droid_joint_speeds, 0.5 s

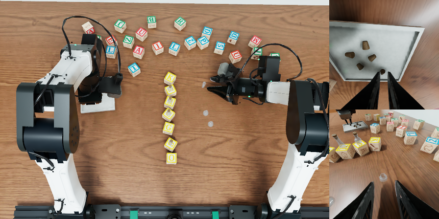R joints -2 124 60 4 -62 -55, 414 -127 30, 29 86 -43, 95 -32 -1, 37. L joints -3 120 80 -55 -10 79, 361 270 24, -7 19 -98, -99 -17 3, 16. Camera 20 42 877, 34 -1 -94, 0 -100 2

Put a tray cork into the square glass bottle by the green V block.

[0.00, 0.00, 0.00, 0.00, 0.00, 0.00, 0.60, 0.00, 0.01, 0.01, -0.01, 0.00, -0.01, 0.82]
